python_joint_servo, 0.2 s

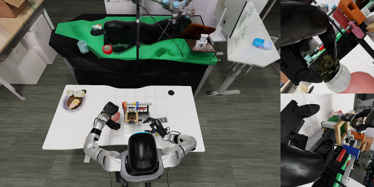R joints -36 -58 90 3 40 -38 -41, 255 -44 150, -5 98 -19, 95 10 29, 45, tips -9 59 129, -2 115 127, -44 50 62. L joints -37 52 -38 15 62 -10 6, 391 193 156, 42 28 -86, -57 82 -1, 40, tips -16 -62 127, -16 -113 126, -52 -47 58. Camera -146 11 1138, 57 -3 -82, -7 -100 -1
right.servo_j([-0.622, -1.008, 1.572, 0.056, 0.707, -0.666, -0.707])
right.gripper.move(0.045)
right.move_thumb(-0.009, 0.059, 0.129)
right.move_index(-0.002, 0.115, 0.127)
right.move_middle(-0.044, 0.050, 0.062)
left.servo_j([-0.643, 0.909, -0.663, 0.269, 1.082, -0.174, 0.100])
left.gripper.move(0.040)
left.move_thumb(-0.016, -0.062, 0.127)
left.move_index(-0.016, -0.113, 0.126)
left.move_middle(-0.052, -0.047, 0.058)

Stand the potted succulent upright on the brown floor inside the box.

right.servo_j([-0.674, -1.036, 1.555, 0.021, 0.757, -0.582, -0.724])
right.gripper.move(0.051)
right.move_thumb(-0.009, 0.060, 0.129)
right.move_index(-0.002, 0.114, 0.127)
left.servo_j([-0.620, 1.009, -0.601, 0.041, 0.990, -0.187, -0.034])
left.gripper.move(0.000)
left.move_index(-0.016, -0.114, 0.126)
